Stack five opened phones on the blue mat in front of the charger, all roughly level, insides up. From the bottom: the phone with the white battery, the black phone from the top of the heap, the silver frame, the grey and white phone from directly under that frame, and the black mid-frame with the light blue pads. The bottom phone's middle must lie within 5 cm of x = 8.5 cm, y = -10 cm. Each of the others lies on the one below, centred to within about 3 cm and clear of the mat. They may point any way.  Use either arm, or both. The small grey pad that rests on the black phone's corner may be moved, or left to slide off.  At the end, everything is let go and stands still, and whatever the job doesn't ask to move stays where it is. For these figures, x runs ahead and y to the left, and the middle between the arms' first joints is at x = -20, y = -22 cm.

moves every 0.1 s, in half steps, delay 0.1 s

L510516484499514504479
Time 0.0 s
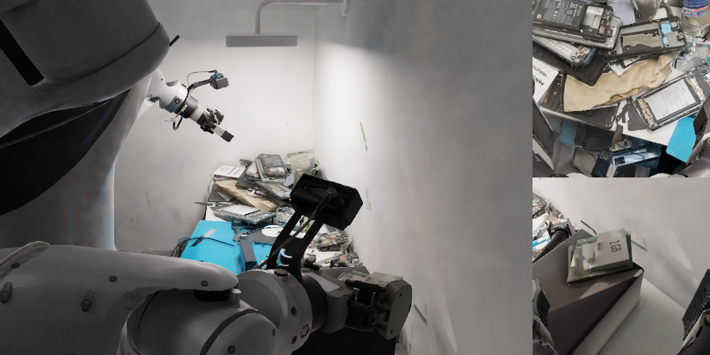C519 R529573366565525572574501433121e413535311 L475571539574561528533503406121e387565464

L519530468497528509479
L523538464497534511487
L523538464497534511500e462480560
L522538466499534510500e455474568
L516542466500534514500
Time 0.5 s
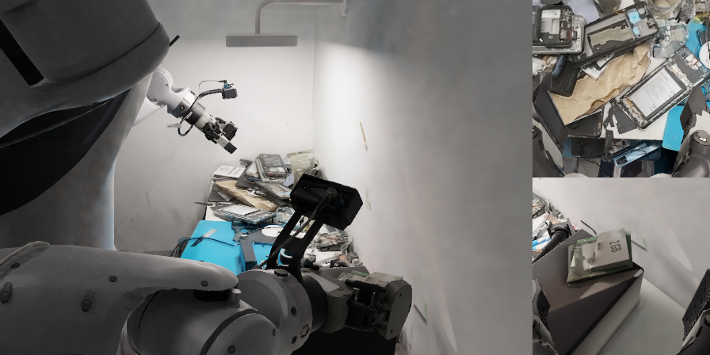C519 R529573366565525572574501433121e413535311 L481578530575566506505503400100e383562473

L519542463499534513500
L523536464500534511500e487472560
L523538464502532510500e486466567
L519542466505534513500
L520540461502534513500
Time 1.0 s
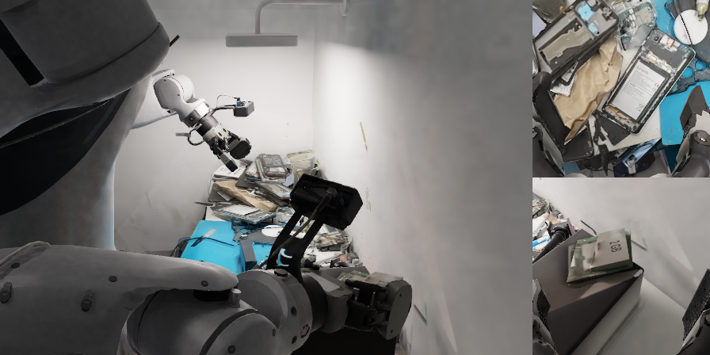C519 R529573366565525572574501433121e413535311 L486589520566574484474502403100e381556487

L523536464503534511500e521472550
L523536467504534510500e521468553
L518538467506534511500
L519534468504530510500
L519528474503526508500e526466545
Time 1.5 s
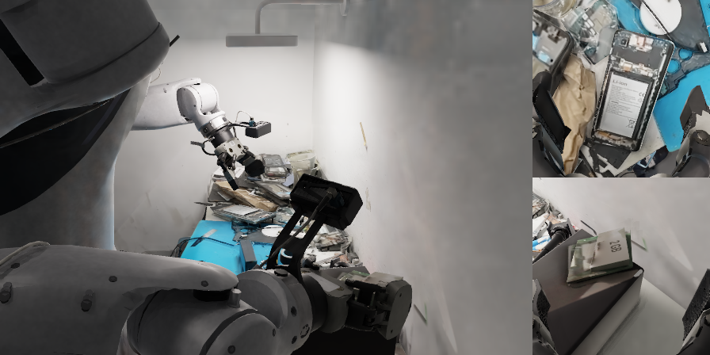C519 R529573366565525572574501433121e413535311 L491598511552580469447502415100e387550497

L515524481504522507500e517456552
L504514496504512504500
L503512494503508503500
L505514491503510503500
L505512491504510504500e515474525
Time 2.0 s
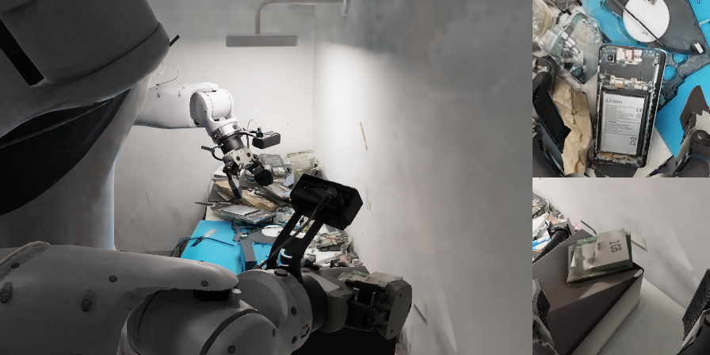C519 R529573366565525572574501433121e413535311 L494602507545582464437501423100e391544504

L503510494504510504500
L503510494503508503500
L504510493500508503500
L505508491500508503500e515476519
L501506499503506503500
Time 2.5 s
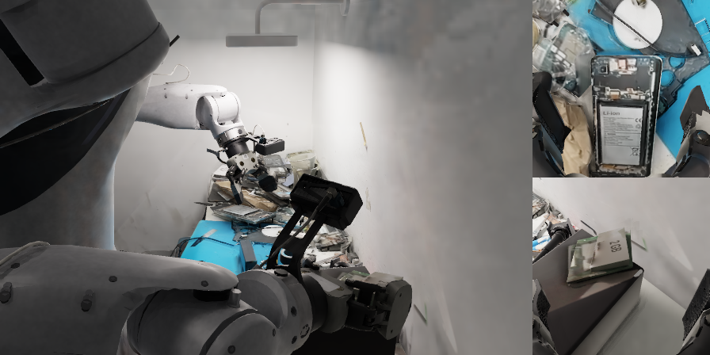C519 R529573366565525572574501433121e413535311 L495604504540583462431501428100e394540507

L501504501
hold
hold
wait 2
L500516497497500500500
L497532494494500500500
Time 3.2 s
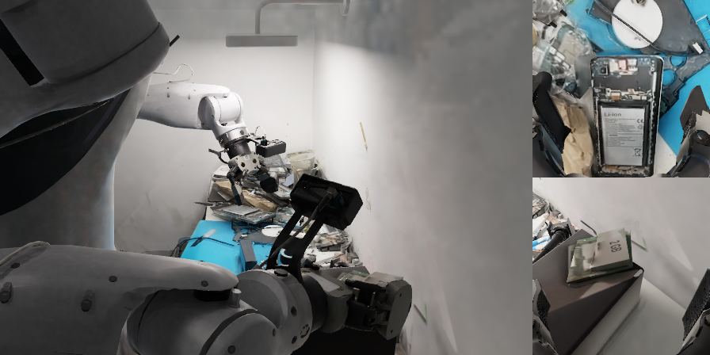C519 R529573366565525572574501433121e413535311 L496605505540584462430501428100e396539509

L496542496494500500500e509492505
L496542499494500500500e513490507
L494536506
L497528506
L501518499
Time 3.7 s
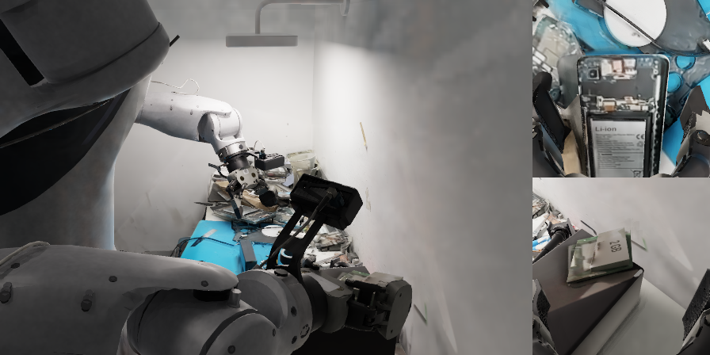C519 R529573366565525572574501433121e413535311 L495614504540582459430498429100e398538509

L500514500e509482514
L499510501e509474520
L496508507
L499504504501500501460
L499502501500500500460
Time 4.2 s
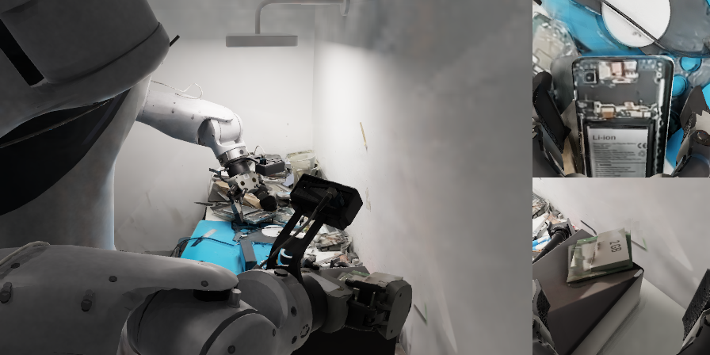C519 R529573366565525572574501433121e413535311 L495617504540582458430498429087e399536511

L500500500500500500472
L499500501500500500475
L499500501500500500475
L500500500500500500475
L500496500
L499492501
L497482500e496472518
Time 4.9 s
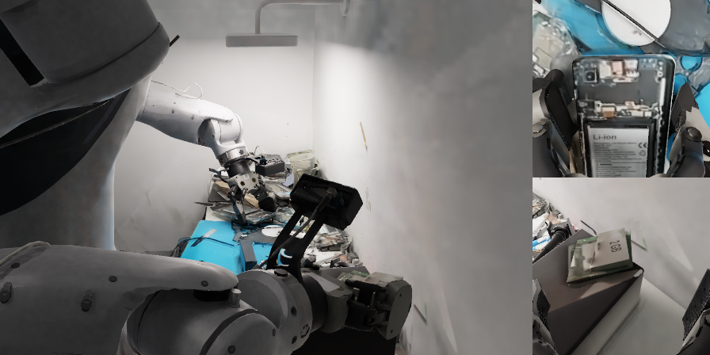C519 R529573366565525572574501433121e413535311 L495616504540582458430498429085e399535512

L499474499e495466523
L496466502
L496462499
L500474500
L504488501
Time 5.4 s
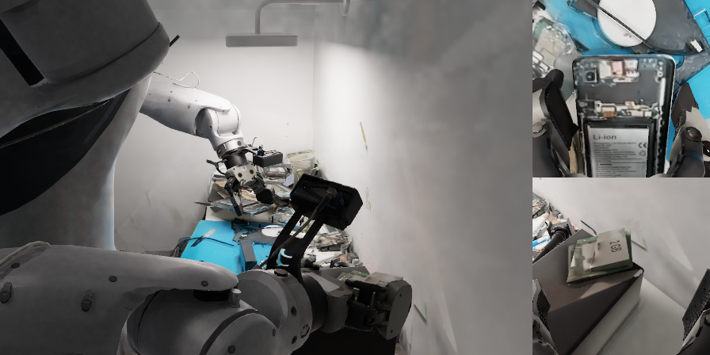C519 R529573366565525572574501433121e413535311 L493610503539582458430497429085e397530515

L504494501
L503494503
L503496503
L503496503
L504496501
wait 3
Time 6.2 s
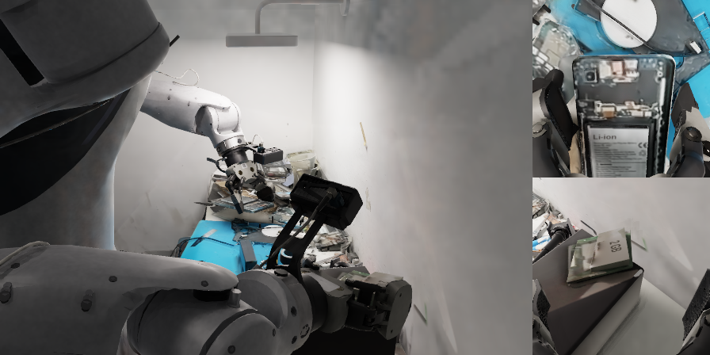C519 R529573366565525572574501433121e413535311 L494609503540582459430498429085e396529515

hold
L488496472501508501490
L479490444503516503490
L471490426501520501490
L478496451501514501490
L476500452501512501490e495484509
L472500443503514503490e496482510
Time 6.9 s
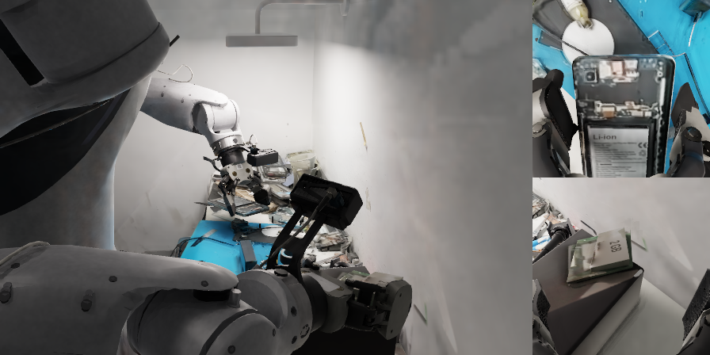C519 R529573366565525572574501433121e413535311 L490607491534583456422499437085e394528516

L467496427503518503490
L479496452501512501490
L479498450500512503490
L473502441503514503490
L470500424501516501490
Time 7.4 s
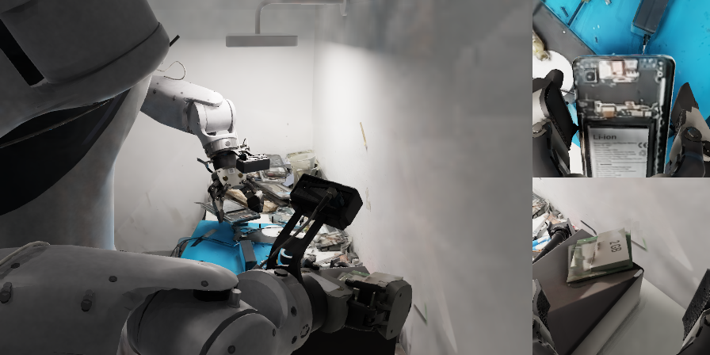C519 R529573366565525572574501433121e413535311 L484605476528584454415499447085e393526517

L478502448500512500490e504492504
L478504448500512500490e507492504
L473504444504514501490
L469504429503518503490
L480504448501514501490
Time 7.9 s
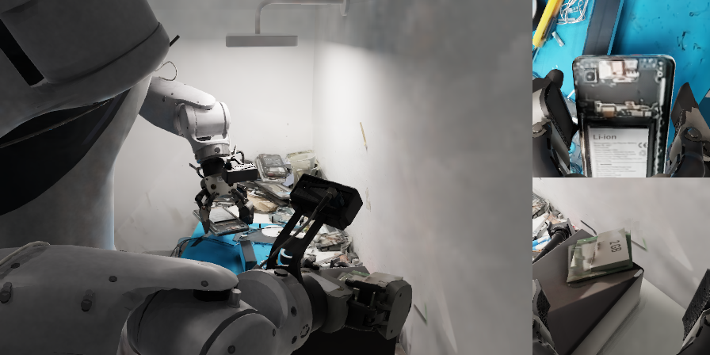C519 R529573366565525572574501433121e413535311 L478606462522585453409500458085e394526517

L479510450501514501490
L475516440501518501490
L469516426501522501490
L476512450501516501490
L484522462501516501490
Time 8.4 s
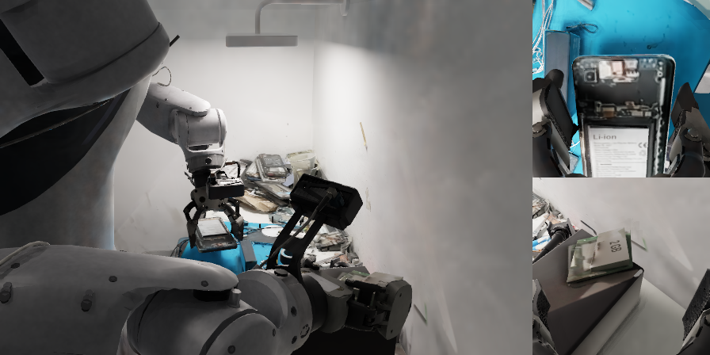C519 R529573366565525572574501433121e413535311 L473608448515586452404500471085e398530515

L487532471503518500490
L484532471501518501490e531504494
L485528478503514503490e530498498
L491522486504512501490
L496514490501508501490
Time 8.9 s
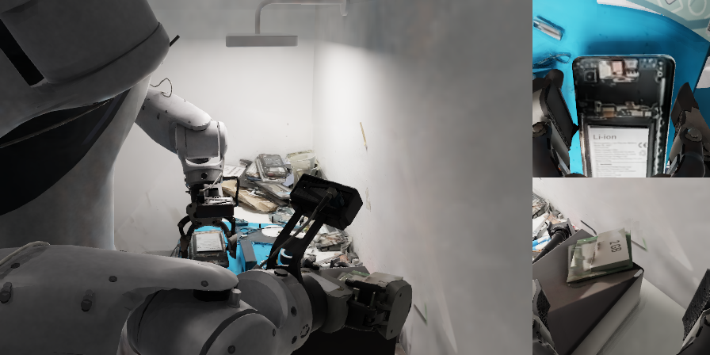C519 R529573366565525572574501433121e413535311 L471614443509587452401501483085e403531513

L496514496
L499514499
L496516499e513490504
L494518497e516488504
L496516502
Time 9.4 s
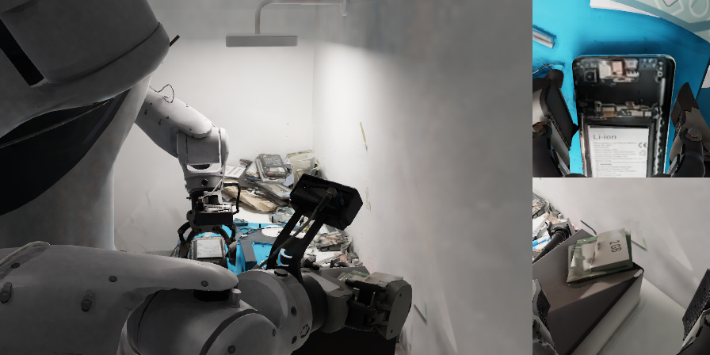C519 R529573366565525572574501433121e413535311 L471617442508587452401500485085e406531513

L497516500
L499510499
L497506497
L497504497
L496504499
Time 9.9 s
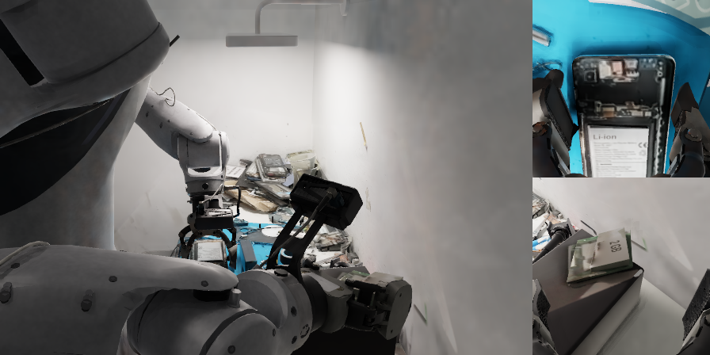C519 R529573366565525572574501433121e413535311 L471618442508588452401500485085e407531513

L496504499
L496504499
L496504499
hold
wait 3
L500500500500500500514
